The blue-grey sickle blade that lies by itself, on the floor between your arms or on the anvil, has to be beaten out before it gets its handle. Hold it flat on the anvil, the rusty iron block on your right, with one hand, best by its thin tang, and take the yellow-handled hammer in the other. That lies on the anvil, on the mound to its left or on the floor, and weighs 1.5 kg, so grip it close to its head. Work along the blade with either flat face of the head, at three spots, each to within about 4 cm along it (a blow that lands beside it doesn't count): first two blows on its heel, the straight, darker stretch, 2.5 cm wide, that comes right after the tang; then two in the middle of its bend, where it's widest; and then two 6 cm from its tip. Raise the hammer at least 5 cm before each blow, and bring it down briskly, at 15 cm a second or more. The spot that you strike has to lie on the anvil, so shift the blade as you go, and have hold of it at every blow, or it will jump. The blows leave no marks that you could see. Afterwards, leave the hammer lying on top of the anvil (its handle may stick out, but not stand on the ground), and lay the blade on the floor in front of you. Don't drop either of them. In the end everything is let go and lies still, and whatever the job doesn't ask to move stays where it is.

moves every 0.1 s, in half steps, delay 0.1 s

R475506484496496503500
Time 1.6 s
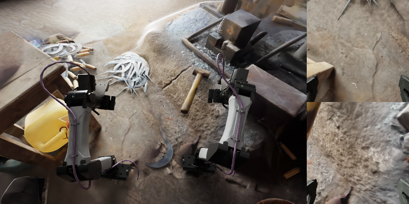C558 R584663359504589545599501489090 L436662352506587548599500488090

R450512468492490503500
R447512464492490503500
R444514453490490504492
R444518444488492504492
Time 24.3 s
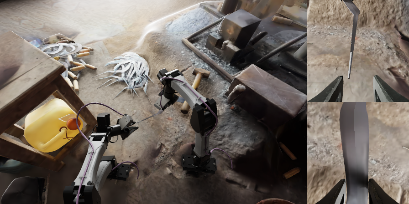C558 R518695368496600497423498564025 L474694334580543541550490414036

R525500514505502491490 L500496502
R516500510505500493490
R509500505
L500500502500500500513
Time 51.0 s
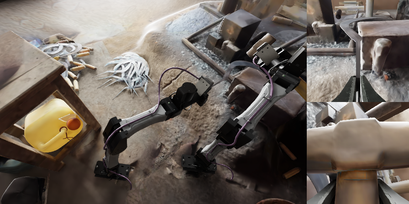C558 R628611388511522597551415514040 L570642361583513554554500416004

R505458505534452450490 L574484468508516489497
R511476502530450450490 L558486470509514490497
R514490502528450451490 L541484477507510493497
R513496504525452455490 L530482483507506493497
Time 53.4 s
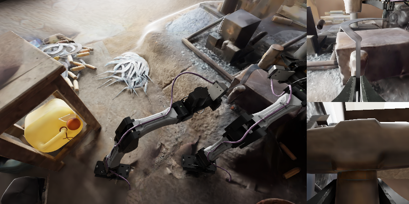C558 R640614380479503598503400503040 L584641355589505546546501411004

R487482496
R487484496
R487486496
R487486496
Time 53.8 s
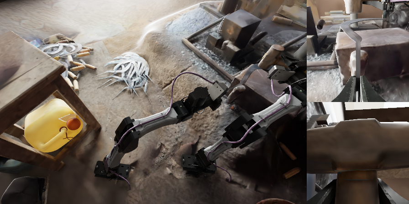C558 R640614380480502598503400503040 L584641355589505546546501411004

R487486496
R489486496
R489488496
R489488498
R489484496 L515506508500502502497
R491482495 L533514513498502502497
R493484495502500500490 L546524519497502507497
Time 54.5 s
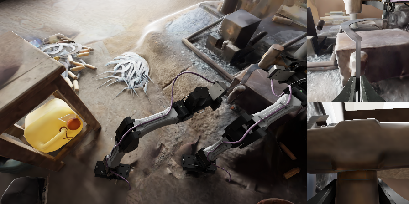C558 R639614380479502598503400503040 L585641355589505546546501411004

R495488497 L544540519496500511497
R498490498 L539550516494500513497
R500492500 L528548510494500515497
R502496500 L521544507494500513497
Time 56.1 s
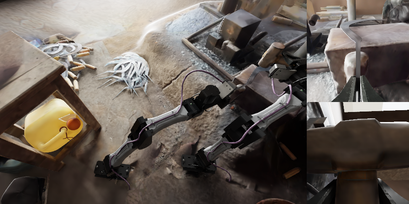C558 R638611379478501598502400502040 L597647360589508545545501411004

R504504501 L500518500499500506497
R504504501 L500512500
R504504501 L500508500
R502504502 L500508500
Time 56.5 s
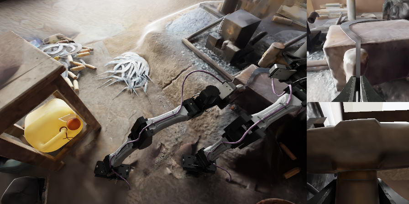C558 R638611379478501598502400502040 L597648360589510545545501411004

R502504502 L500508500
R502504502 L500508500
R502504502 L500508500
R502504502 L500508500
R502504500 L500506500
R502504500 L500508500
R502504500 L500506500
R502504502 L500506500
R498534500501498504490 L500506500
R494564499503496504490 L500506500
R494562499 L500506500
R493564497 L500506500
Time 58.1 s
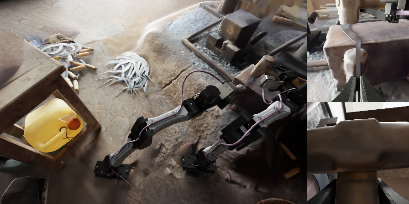C558 R639631380478501598509400503040 L597648360589510545545502411004

R485548492506498487490 L500506500
R485566492506498487490
R489572496
R494542499495496507490
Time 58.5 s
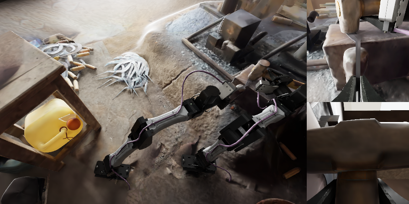C558 R638634379479498598500400498040 L597649360589511545545502411004

R500512502488494516490
R500484502487494520490
R500478502488496516490
R505450503495498509490
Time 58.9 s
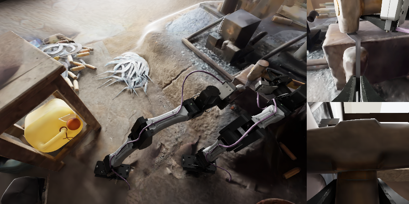C558 R636633379477499597500400499040 L597649360589511545545502411004

R509438505497502507490
R511428504495502507490
R513448506493502509490
R515454508494502513490
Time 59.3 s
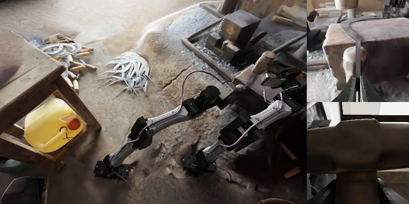C558 R635618378476498597498400497040 L597649360589511545545502411004

R520464509492502515490
R529482514491504518490
R531532513489506520490
R529584514489506520490
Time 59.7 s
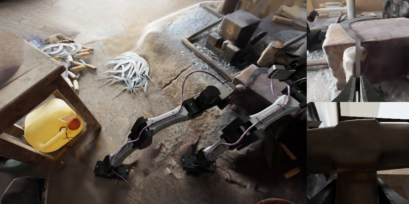C558 R633606377474498596495400496040 L597649360589511545545502411004

R531600513489506520490
R526610510492506515490
R515594506497506505490
R506586501501506496490
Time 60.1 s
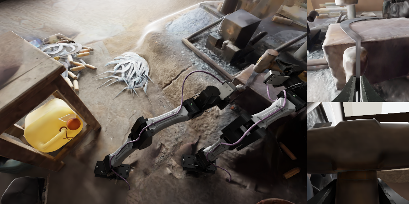C558 R637621379475501597506400502040 L597649360589511545545502411004

R495554497505504491490
R489546492506502487490
R482542491509500482490
R482564491506498487490
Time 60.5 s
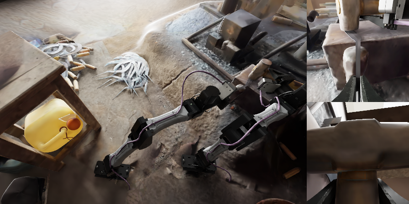C558 R639634380478501598508400503040 L597649360589511545545502411004

R487570494
R494542499495496507490
R498512502490494516490
R500484502489494518490
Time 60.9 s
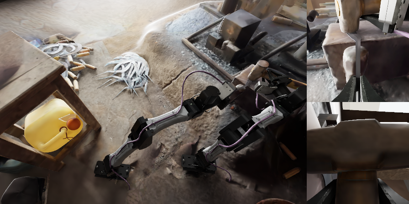C558 R637634379480497598496400496040 L597649360589511545545502411004

R500476502489494518490
R503448504494498511490
R509436505495502507490
R511430504495502509490
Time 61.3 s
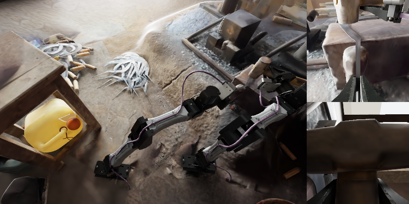C558 R635628378476499597500400498040 L597649360589511545545502411004

R515456506493502509490
R524468510492502513490 L485496492
R533476519491502518490 L469494485500498498497
R553488528491504518490 L449494474
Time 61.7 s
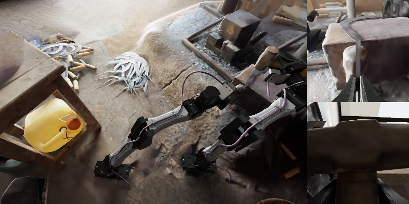C558 R633613377474498597496400496040 L597650360589511545545502411004

R562498534491508518490 L438490468498496502497
R553516528491508518490 L453490473
R553528528491508520490 L460490476
R553534526491508518490 L462492478498496500497
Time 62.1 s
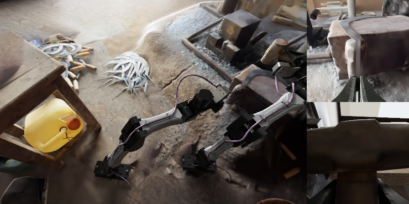C558 R638606380474498596497400497040 L589650356589511545545501411004

R553528526492508513490 L460490478
R546526523494508513490 L462488480
R537524518494508511490 L469490483498496502497
R531522515495506509490 L471490484
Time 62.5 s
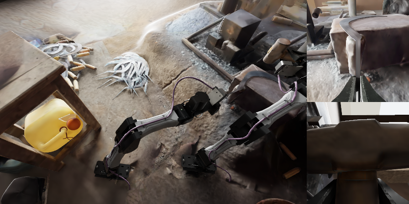C558 R643608383474499597500400499040 L585650353588512546546501411004

R529518514495506507490 L473490486
R526518512497506507490 L475490486
R524518510497506507490 L476490488
R522520511497506507490 L475490486500496500497
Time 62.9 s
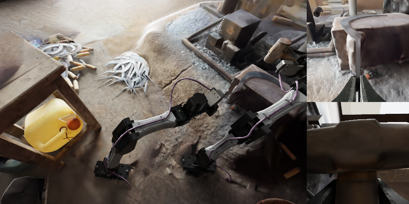C558 R644607383474499597501400499040 L582651351588513546546501411004

R522520511497506507490 L478488489
R522520511497506507490 L482488491
R522520511497506507490 L487488494
R522520511497506507490 L487488496
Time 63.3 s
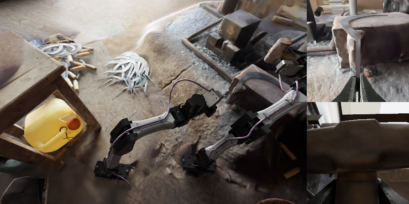C558 R644608383475499597501400499040 L580651350588513546547501412004

R518518509497504507490 L489486496
R511512506 L489486496
R500504502 L489488496
R493496497 L491488497
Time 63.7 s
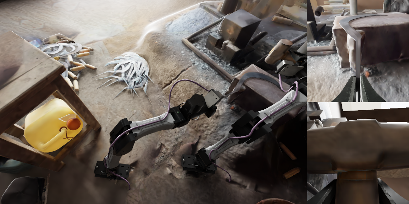C558 R648611385478500598505400501040 L580651350587513547547501412004

R487490496 L494490499
R487490496 L498492500
R487490496 L500492502
R487490496 L500494502
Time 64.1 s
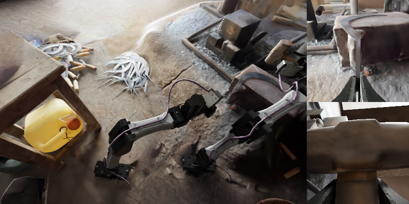C558 R648611385479500598505400501040 L579650350587514547547501412004

R489490496 L500494502
R489490498 L500494502
R493490497 L500494502
R495492497 L500492502
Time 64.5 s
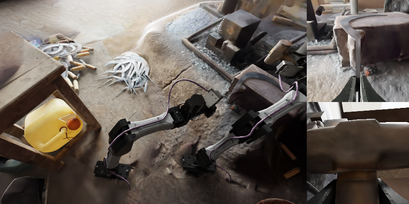C558 R648611385477500597505400501040 L579650350587514547547501412004

R496492499 L500494502
R498496498 L500494502
R498496498 L500494502
R498496498 L500494502
R498496498 L500494500
R498496498 L500494500
R498496498 L500494500
R498496498 L500494500
R498496498 L500494500
R498496498 L500494500
R498496498 L500494502
L500494500
L500494500
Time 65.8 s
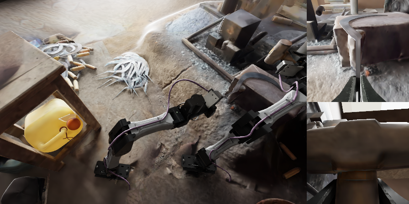C558 R647611385477500597505400501040 L579650350587514547548501412004

R502528500500502498490 L500494500
R506558499502504498490 L500494500
R508566499 L500494500
R512578502 L500494500
R515580504 L500494500
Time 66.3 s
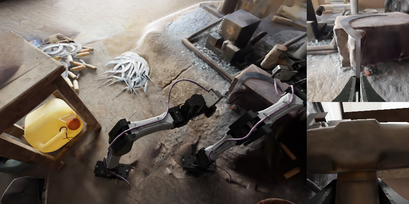C558 R647618384477500597505400501040 L579650350587513548548501412004

R508586501 L502496500
R504562499503502493490 L502496498
R502556498505502491490 L502496498
R497554496506500489490 L502496498
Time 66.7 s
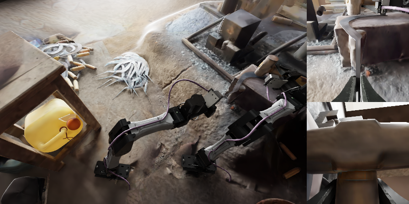C558 R648633385478501598508400503040 L579650350587513548548501412004

R495572495505500491490 L500496500
R500580498
R507548503494496511490
R513520508489496518490 L502496498
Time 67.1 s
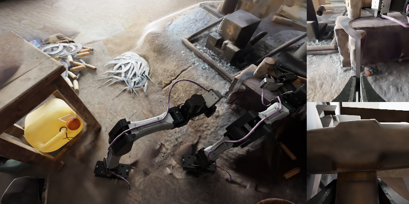C558 R646633383480496598494400495040 L579650350587513548548501412004

R518492509487496520490 L502496498
R520484509489498518490
R522460509494500511490
R524456510494502511490
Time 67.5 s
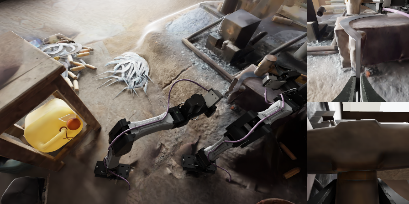C558 R644627383477497597498400497040 L579650350587513548548501412004

R528454512492502515490
R533476513491504518490
R537482516489504520490
R544486519488504524490
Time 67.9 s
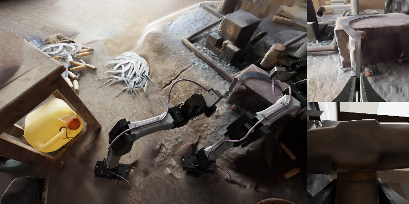C558 R642611382476496597493400494040 L579650350587513548548501412004

R550502522486506525490
R550556522486506525490
R550612520486508527490
R552628522486508527490
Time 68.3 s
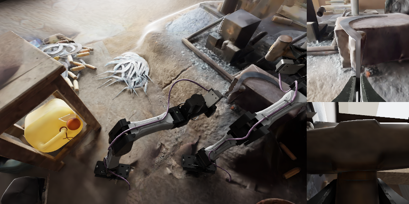C558 R642604382475497597493400495040 L579650350587513548548501412004

R548632519489508520490
R534608513495508509490
R521596507502506498490
R510568500503504493490
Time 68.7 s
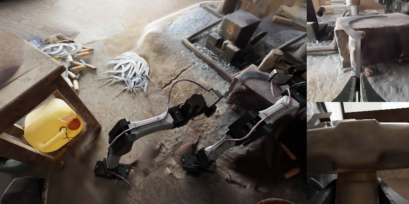C558 R647626385477500597507400502040 L579649350587513548548501412004

R502556498504502489490
R495550495506500487490
R495572495504498489490
R500580498
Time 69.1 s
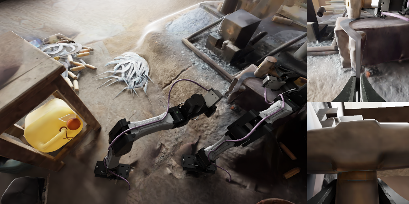C558 R648634385479499598504400500040 L579649350587513548548501412004

R509548503495498509490
R513518506491498518490
R515490508489496520490
R513484508489496518490
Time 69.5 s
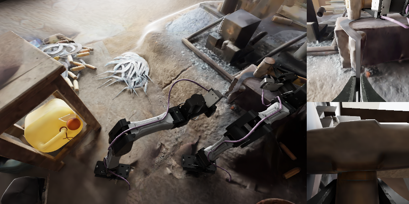C558 R646633384479497598497400496040 L579649350587513548548501412004

R517456507492498511490
R522450509494500511490
R524448510492502513490
R531480513492502515490
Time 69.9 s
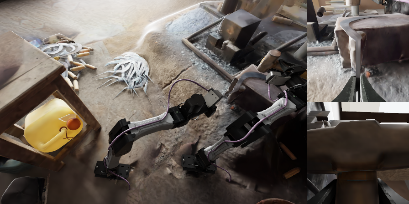C558 R643619383477497597496400496040 L579649350587513548548501412004

R545494505489506520490 L491504495498500502497
R561502498488510524490 L480506491498502502497
R582512478486518527490 L476508488
R593520462488524524490 L475510486499504504497
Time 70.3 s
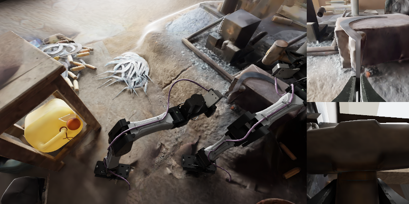C558 R642607381475496597493400495040 L578649350587513548548501412004

R595534460490524524490 L484510486499504504497
R593546464491524522490 L490514489499504504497
R583550474491520522490 L494518491497504505497
R574550480491518520490 L495522493497504505497
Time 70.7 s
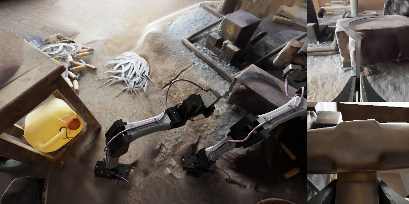C558 R649604373485497599495400496040 L576648348587512547548501412004

R568550485493516519490 L495520493497502505497
R564546485495514517490 L495520493497502505497
R561544490494514515490 L497516494
R559542490494512515490 L497512496
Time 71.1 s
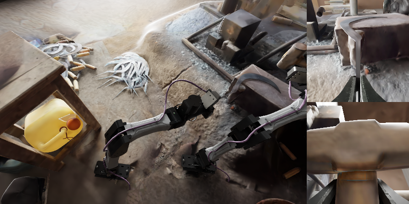C558 R652605370488498599497400497040 L576649348587513547547501412004

R557544491494512515490 L500512498
R557542489496512513490 L500512498
R559542486496512513490 L502512500
R557542489496512513490 L502512500
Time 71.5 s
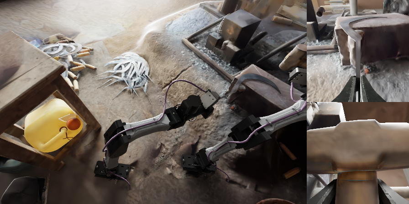C558 R654605368491498600498400498040 L575649348587513547547501412004

R552542494496510513490 L502512500
R547542500496510513490 L502510500
R545542503496508513490 L502510500
R545542503496508513490 L502510500
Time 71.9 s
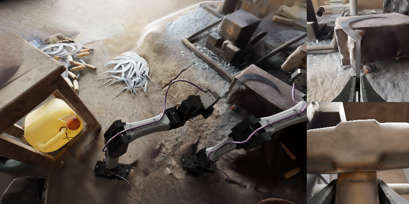C558 R655605366492498600498400498040 L575649348588513547547501412004

R545542503496508513490 L502510500
R543540503496508513490 L502510500
R541540503496508513490 L502510500
R537536502496506511490 L502510500
R523526502497504509490 L502510500
R506510501 L500510500
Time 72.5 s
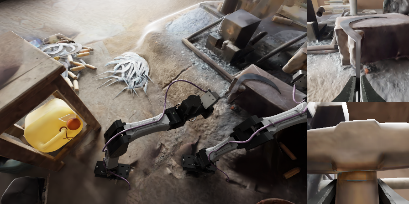C558 R659609367496499600502400499040 L575649348588513547547501412004

R488492500 L500510500
R476480500503492491490 L500510500
R471476499502490489490 L502510500
R473476498502490489490 L502508500
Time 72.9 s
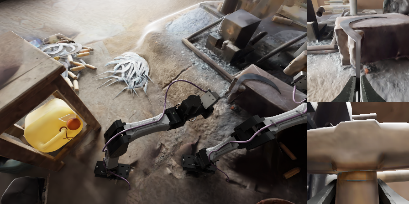C558 R664613367500501600507400501040 L575649348588513547547501412004

R476478500503492491490 L500508500
R480478499503494491490 L500508500
R486478498503498491490 L500508500
R489480498501500494490 L502508500
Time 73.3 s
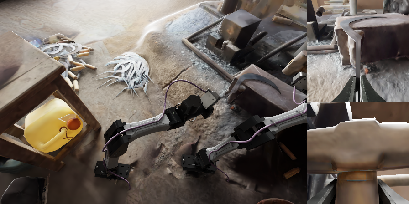C558 R662613367496500600506400500040 L575649348588513547547501412004

R491484497 L500508500
R495486497 L500508500
R497492496 L500508500
L502508500
